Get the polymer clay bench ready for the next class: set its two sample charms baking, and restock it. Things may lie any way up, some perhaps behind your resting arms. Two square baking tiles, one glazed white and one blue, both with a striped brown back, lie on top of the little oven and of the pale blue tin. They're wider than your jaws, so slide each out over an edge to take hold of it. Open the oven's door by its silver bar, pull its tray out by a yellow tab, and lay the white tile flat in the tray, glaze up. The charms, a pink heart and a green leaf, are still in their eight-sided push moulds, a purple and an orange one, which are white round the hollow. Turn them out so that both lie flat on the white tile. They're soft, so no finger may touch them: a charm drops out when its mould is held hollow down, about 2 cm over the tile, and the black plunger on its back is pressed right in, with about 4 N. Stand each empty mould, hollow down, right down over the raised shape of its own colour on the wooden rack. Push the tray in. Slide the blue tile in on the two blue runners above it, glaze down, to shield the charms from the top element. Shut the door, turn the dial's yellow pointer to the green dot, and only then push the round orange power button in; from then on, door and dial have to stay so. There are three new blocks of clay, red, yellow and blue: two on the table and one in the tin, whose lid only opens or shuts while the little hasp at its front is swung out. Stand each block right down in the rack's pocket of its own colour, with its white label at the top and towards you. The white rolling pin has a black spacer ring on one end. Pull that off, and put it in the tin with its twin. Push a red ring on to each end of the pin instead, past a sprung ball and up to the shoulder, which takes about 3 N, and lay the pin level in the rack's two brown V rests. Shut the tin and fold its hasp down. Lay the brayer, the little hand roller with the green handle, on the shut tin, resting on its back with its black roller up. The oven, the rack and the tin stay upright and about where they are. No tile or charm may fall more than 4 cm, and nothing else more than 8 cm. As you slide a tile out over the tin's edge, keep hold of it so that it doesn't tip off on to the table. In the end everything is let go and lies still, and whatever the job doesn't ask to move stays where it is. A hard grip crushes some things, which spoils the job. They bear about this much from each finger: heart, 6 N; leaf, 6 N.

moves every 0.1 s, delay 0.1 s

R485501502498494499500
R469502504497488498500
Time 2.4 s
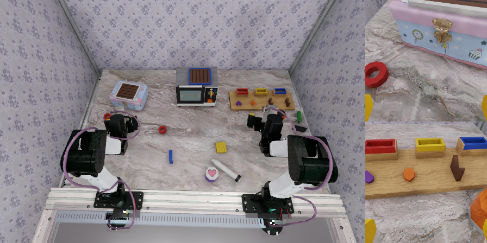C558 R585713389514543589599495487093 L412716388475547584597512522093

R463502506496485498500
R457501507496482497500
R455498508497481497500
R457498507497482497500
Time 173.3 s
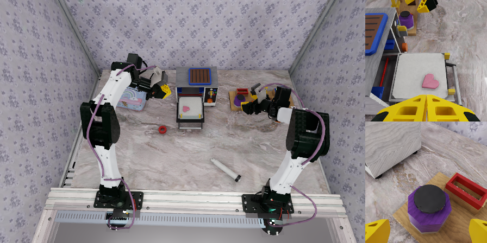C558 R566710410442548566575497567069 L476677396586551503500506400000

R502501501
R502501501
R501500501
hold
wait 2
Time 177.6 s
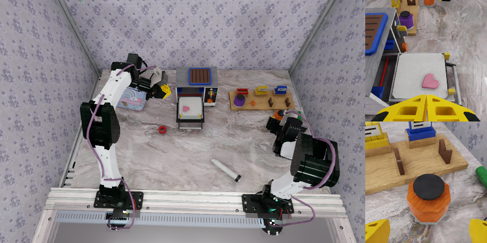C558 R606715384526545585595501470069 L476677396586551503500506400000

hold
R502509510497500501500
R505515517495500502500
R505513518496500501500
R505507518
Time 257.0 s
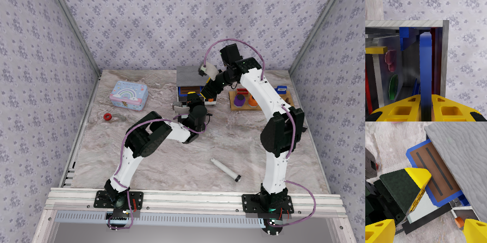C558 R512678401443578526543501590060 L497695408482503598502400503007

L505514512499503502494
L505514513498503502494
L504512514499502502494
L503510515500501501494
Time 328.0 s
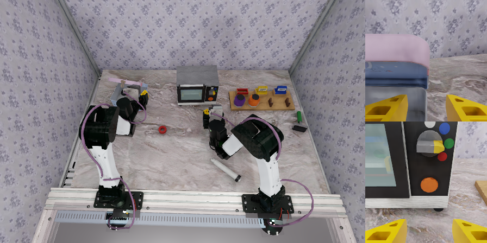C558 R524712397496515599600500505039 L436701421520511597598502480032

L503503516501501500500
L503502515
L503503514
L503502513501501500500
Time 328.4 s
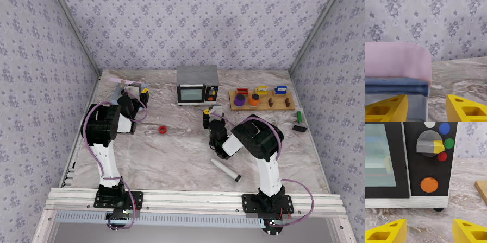C558 R524712397496515599600500505039 L436701424520509597598502479032

L503502514
L503504511
L502503509
L502503507
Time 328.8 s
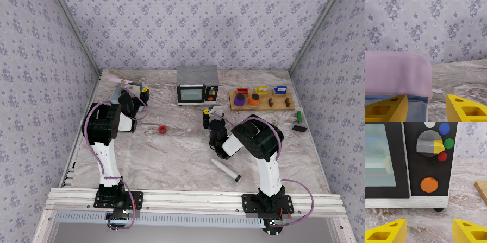C558 R524712397496515599600500505039 L437701425521508597598503479032

L501503507
L501503507
L501503507
L501503505
L501504503
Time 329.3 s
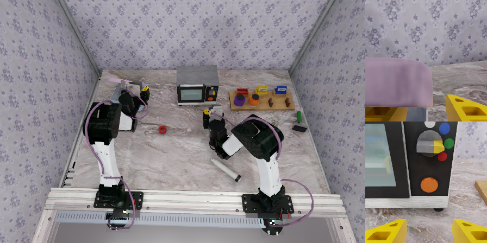C558 R524712397496515599600500505039 L437700427521508598598503479032

L501504501
L501504500
L501503500
L501502500
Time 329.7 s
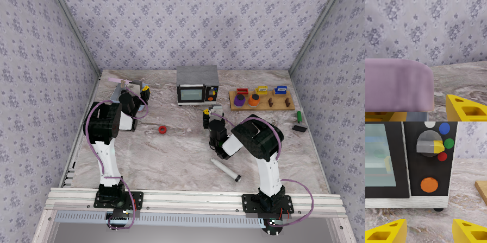C558 R524712397496515599600500505039 L437701427521508598598503479032

L501503500
L500502500
hold
L500501500500500501489
L499500500500500501489
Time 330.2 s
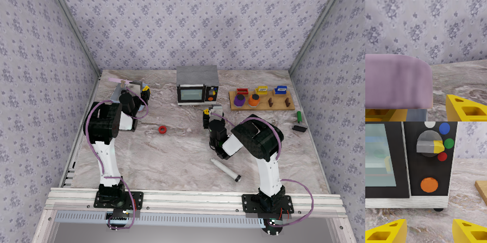C558 R524712397496515599600500505039 L437701427521509597598503479027

L499500500500500500484
L500500500500500500489
L499500500500500501483
L499499500500500501488
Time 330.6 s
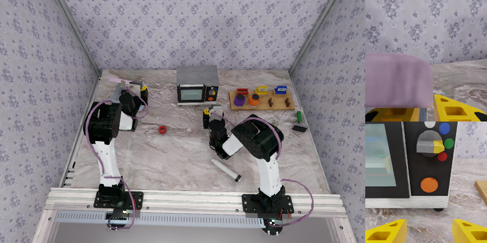C558 R524712397496515599600500505039 L437701427521509597598503479003

hold
hold
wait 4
L500503501496499502497
L500507502492499503497
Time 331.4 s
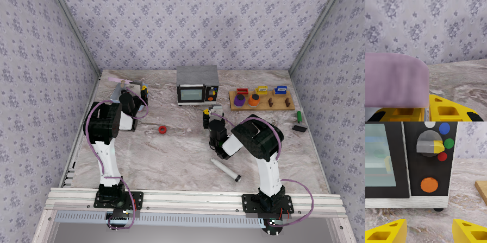C558 R524712397496515599600500505039 L437701428521509597598503479003

L500506503489499503497
L500506501488500504497
L500506500487500504497
L501506499487499504497
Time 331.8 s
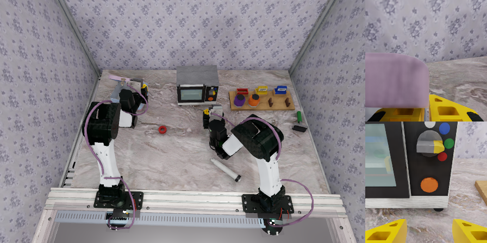C558 R524712397496515599600500505039 L438701430521516597598503478003

L501506499487499504497
L501506499487499504497
L501506499487499504497
L500507499486499504497
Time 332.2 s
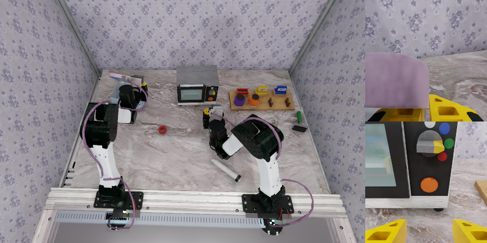C558 R524712397496515599600500505039 L438700432521526594597503478003

L500507498486499504497
L500507497486499504497
L500507496486499504497
L500507496486499504497
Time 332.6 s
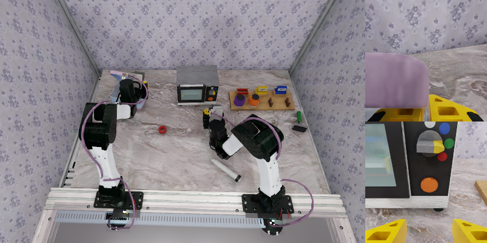C558 R524712397496515599600500505039 L438700433520535591597504477003

L500507496486498504497
L500507496486498503497
L500508496486498503497
L500508495486499504497
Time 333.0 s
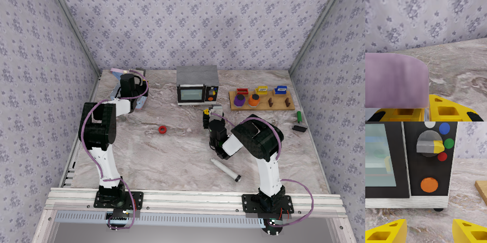C558 R524712397496515599600500505039 L439699435519543588597504477003

L500508495486499504497
L500508495486499503497
L500508496486499503497
L500508497487499503497
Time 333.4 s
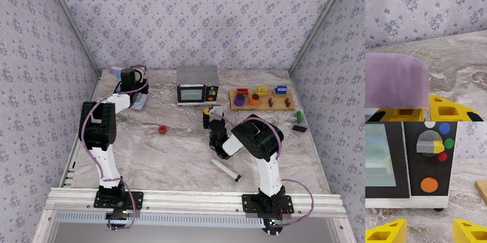C558 R524712397496515599600500505039 L439699436518554583597504477003

L501509499487499503497
L501509501488499503497
L501509502488499503497
L501509501488499503497
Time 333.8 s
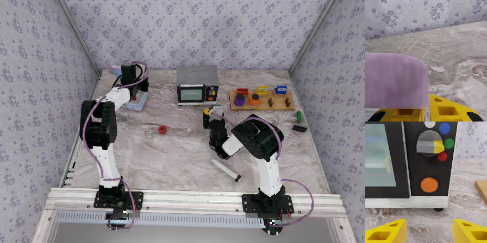C558 R524712397496515599600500505039 L439699437516561577597504476003

L501509501488499503497
L501509501488499503497
L501510501488499503497
L501510500488499503497
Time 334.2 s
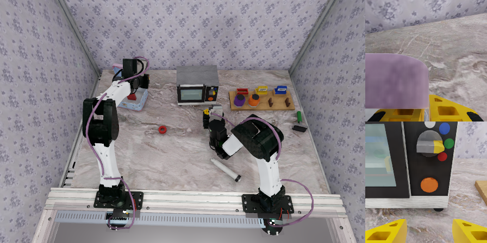C558 R524712397496515599600500505039 L439699439515570570597504476003

L501510500489499503497
L502510500489499503497
L502510500488499503497
L502510500488499503497
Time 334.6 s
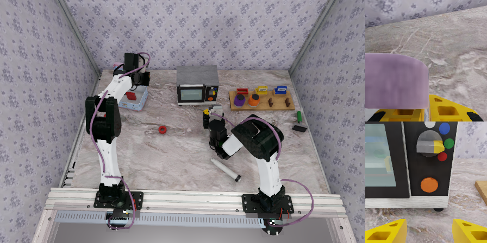C558 R524712397496515599600500505039 L440699440513576564597504476003

L502508500491499502497
L503506501493500501497
L503505502495500501497
L504504503496500501497
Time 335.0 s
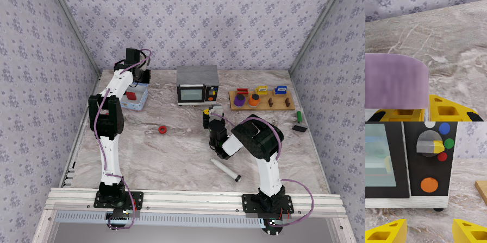C558 R524712397496515599600500505039 L440699441512580559597503476003

L504504502
L504504501
L504504501
L504504501
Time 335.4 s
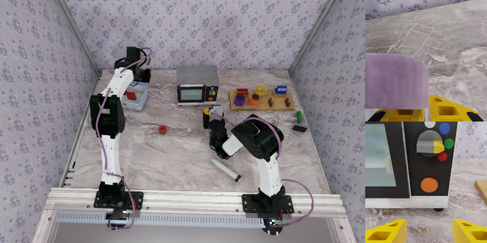C558 R524712397496515599600500505039 L440699442511581558597504476003

L503504501
L503504501
L503503501
L502503501
L501503501
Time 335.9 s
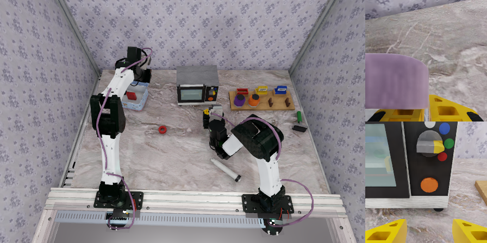C558 R524712397496515599600500505039 L441699442511581558597504476003

L501503500
L501503500
L501503500
L501503500
L501503500
L501502500
L500503500
L500502500
L501502500
L500502500500500499514
L500502500500500499512
L500502500500500500522
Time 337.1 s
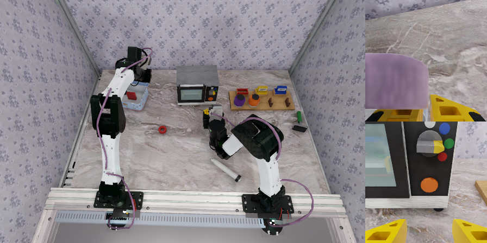C558 R524712397496515599600500505039 L441701442511581557597504476017

L498499501500499500513
L497488495502500500507
L497479490503501499500
L493467480505502499500
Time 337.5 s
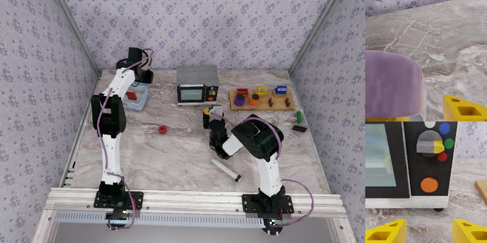C558 R524712397496515599600500505039 L441703441511582555597504476027

L489448473509503499500
L480442472512504499517
L471447475513505499517
L465463479511504499508
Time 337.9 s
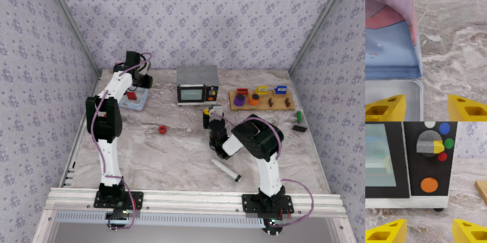C558 R524712397496515599600500505039 L438697431512582556596503474043

L463480478507503500513
L466486476505503500513
L469483475505503500507
L477475483507503500500
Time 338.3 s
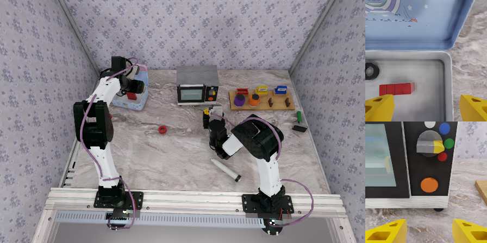C558 R524712397496515599600500505039 L425701423511583554597503475056

L480472486508503500514
L484474488508503500514
L484478486506502500507
L485479487506502500500
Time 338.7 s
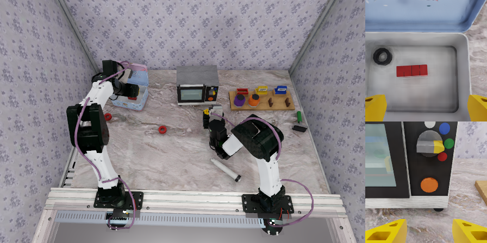C558 R524712397496515599600500505039 L419701419511583555597503476069

L487478489506502500500
L490477491506502500500
L491476492506502500500
L491476492506502500500
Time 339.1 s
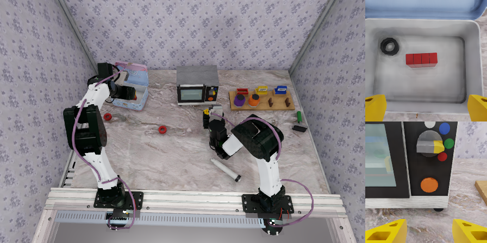C558 R524712397496515599600500505039 L416701417511583554597503477069

L491477492506502500500
L491478491506502500500
L493478493506502500500
L496477495506502500500
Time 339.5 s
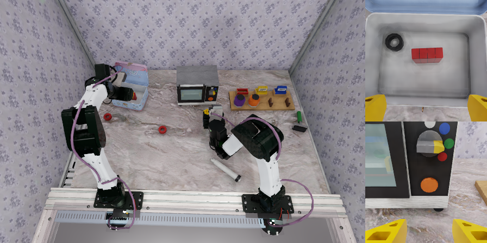C558 R524712397496515599600500505039 L413702415510584554597502478069

L498476497506503500500
L498476497506503500500
L498476497506503500500
L498476497506502500500
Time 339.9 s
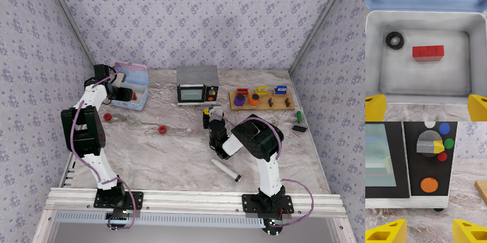C558 R524712397496515599600500505039 L413700415511583555597503477069

L498479497505502500500
L500487498503501500500
L501497498
L501504499
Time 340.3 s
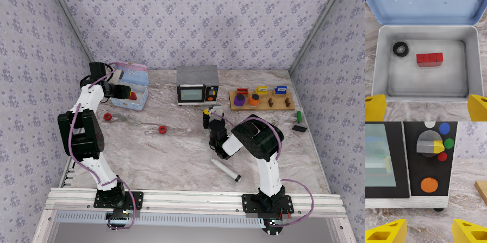C558 R524712397496515599600500505039 L413694415512580559597504476069

L500504499
L500504499
L500504499
L500504499
L500504499
L500504499
L500504499
L500504499
L500511507498496501500
L500517513497492502500
L499521518497490503500
L501521519497491503500
L503512520499494503500
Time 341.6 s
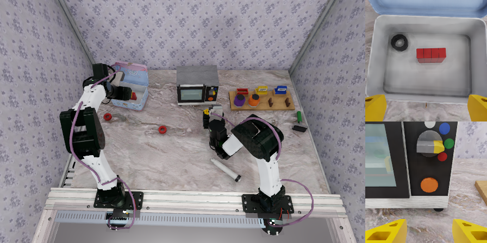C558 R524712397496515599600500505039 L413703415508584553598503481069

L502503521502496503500
L501498521503497502500
L501499519503497502500
L502501518503497502500
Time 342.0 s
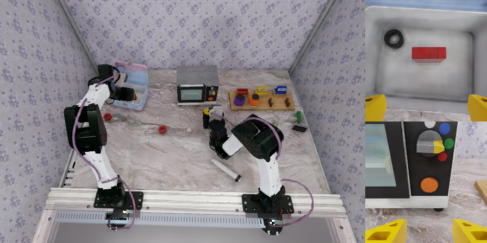C558 R524712397496515599600500505039 L414705417507585552598503482069

L503502518502498502500
L503501519502498502500
L502499518503498502500
L500497514503498502500
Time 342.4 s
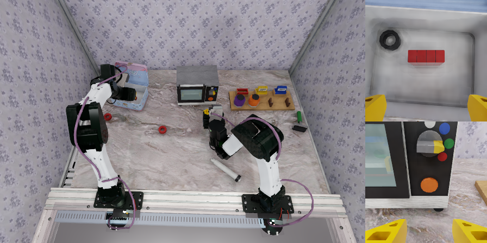C558 R524712397496515599600500505039 L416707419508586551598502482069

L500496513503498502500
L499496513503498502500
L499496513503498502500
L499495513503498503500
L500496511503498502500
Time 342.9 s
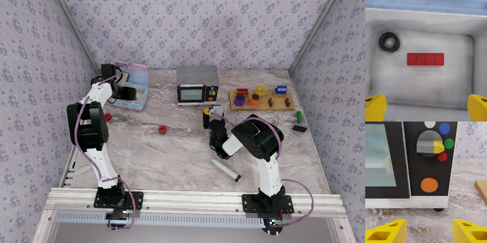C558 R524712397496515599600500505039 L416706420507585551598503482069

L500497507503499501500
L499498505
L499499503
hold
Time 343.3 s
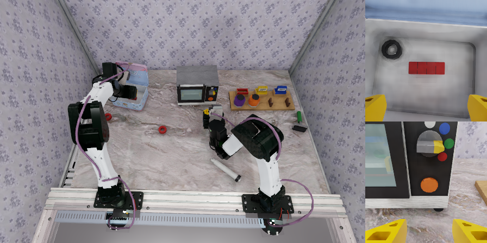C558 R524712397496515599600500505039 L416706422505584554598504483069

hold
hold
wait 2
L500511506498500500500
L500520511496501500500
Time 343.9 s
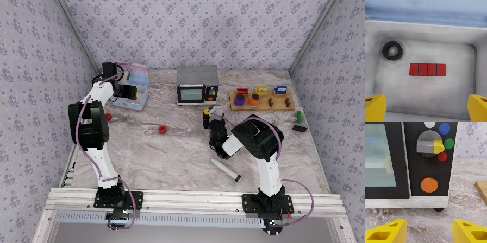C558 R524712397496515599600500505039 L416707423505584553598504483069

L501521510496501500500
L502520507496501500500
L503515506497501500500
L503512508
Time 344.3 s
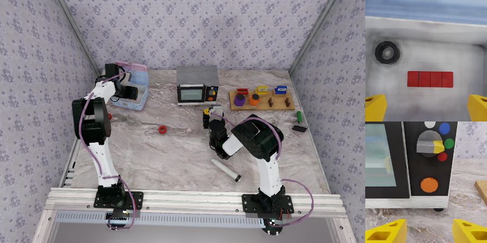C558 R524712397496515599600500505039 L416714426506586550598503483069

L503512507
L503509503498501500500
L503506504
L503505504
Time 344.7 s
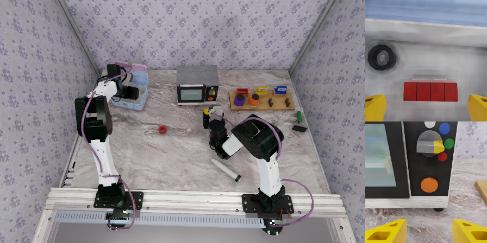C558 R524712397496515599600500505039 L416716428506587549598503483069

L503507504
L503510503498501500500
L503510504
L503506502
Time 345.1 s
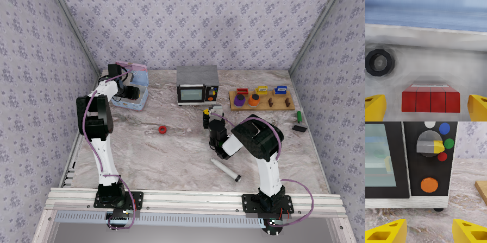C558 R524712397496515599600500505039 L416719429506587549598503482069

L503503500
L503501500
L502501500
L502501500
L502501500
L501502499
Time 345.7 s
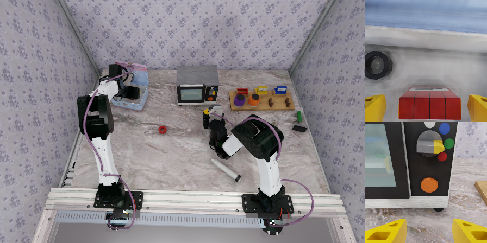C558 R524712397496515599600500505039 L417719430506587549598503482069

L501502499
hold
hold
R499496497496496505500 L500501499499500500483
R499492494492492511500 L500501499499500500483
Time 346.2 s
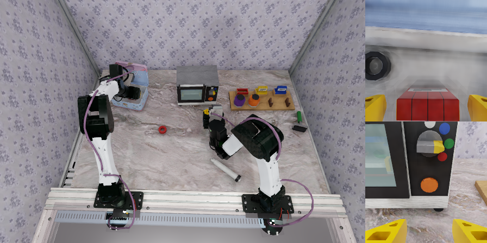C558 R524712397495516599600500505039 L417719430506587548598503482062

R497489491488489515506 L500500499499500500472
R497489489486488518506 L500500498499500500481
R496497488483486517506 L500500498499500500489
R495505485481485517500 L500500499499500500489
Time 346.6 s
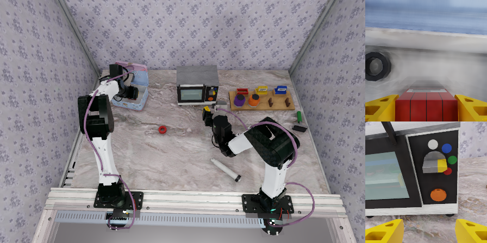C558 R523703396479521596596521516047 L417719430506587548598503482045

R494507484480484516500 L500486500502501500489
R493506483480484517500 L501472500506501500490
R492504483481485516506 L503459501509503501490
R493504483482486515506 L504444501513504501490
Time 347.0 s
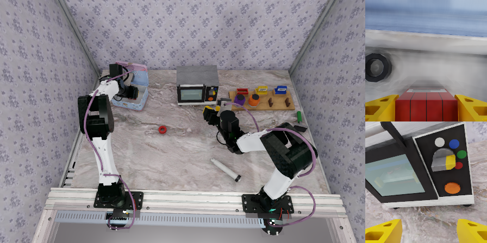C558 R522701393464528589589538524050 L417719430506587549598503482045

R493505484484487513500 L505436502515505501490
R493502484484487514500 L510435500519509501490
R493498484483486516500 L515442499520514500490
R493494483483485517506 L521454496521519500490
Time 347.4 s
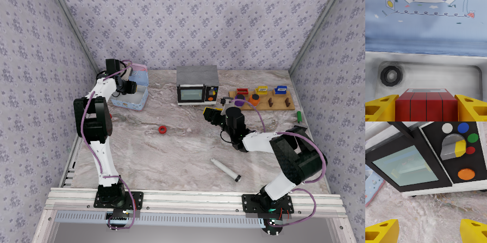C558 R521701390450534580580554527053 L418705431507581559597507478045

R492490483483484519506 L524460498523522500490
R490488483484484519506 L526462496525523501490
R488485484484483520500 L527459496527524501490
R488481485484483520500 L527454494530525502490
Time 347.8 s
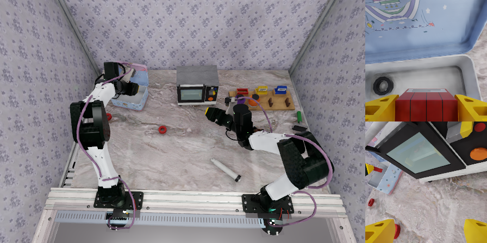C558 R520700386435535568566571526061 L424702428519573566592510462045

R488477486485483521500 L527451493531525502490
R488476485486483521505 L526450489532524503490
R489476484486483521506 L526450487532524504490
R489476484486483521506 L525452483532524505490
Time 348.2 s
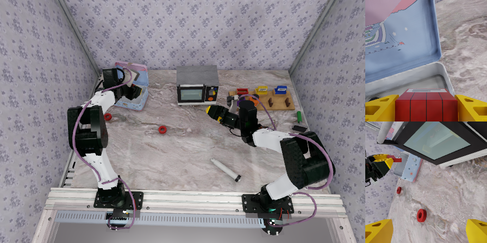C558 R518696382421530553547586522066 L430697424532560573583520448045

R490475486486483521500 L525453481532523505490
R490475487487483521500 L524455477532523506490
R490476488487483521500 L524455475533522506490
R491479488486483521506 L524457472533522507490
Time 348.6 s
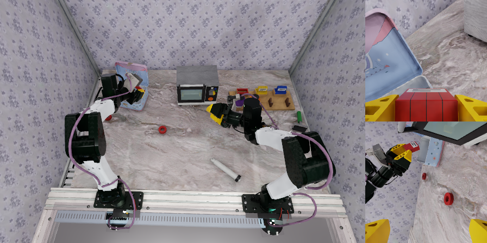C558 R516690378410519539526596514069 L436692417544546577571534438045

R492479488486483521506 L524458469533522507490
R493478489487484521506 L526460468532522508490
R494478488487484521500 L527462467532522508490
R496483490492488515500 L530465468531522508490
